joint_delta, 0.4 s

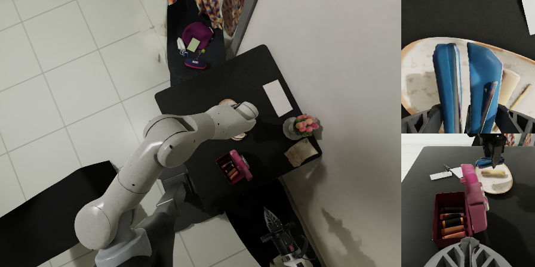R joints -52 -53 65 -80 14 16 84, 455 -98 206, 0 87 -50, 100 0 0, 0. L joints -18 -64 70 -62 4 -41 -23, 535 299 82, 10 0 -100, -32 95 -3, 42. Camera 316 275 940, 4 6 -100, 91 -42 1

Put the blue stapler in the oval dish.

L580445476627414489449458
